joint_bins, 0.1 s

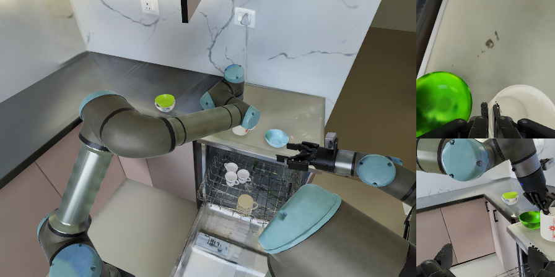R joints 65 -84 107 -76 -22 62, 544 -135 -408, 19 94 -29, 95 -25 -18, 88. L joints 63 -53 69 -125 -78 146, 811 108 -517, 39 3 -92, 17 -99 3, 7. Camera -83 -106 199, 68 26 -69, 36 -93 0

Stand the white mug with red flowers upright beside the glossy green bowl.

128 128 128 128 128 128 255 128 129 129 126 128 128 1
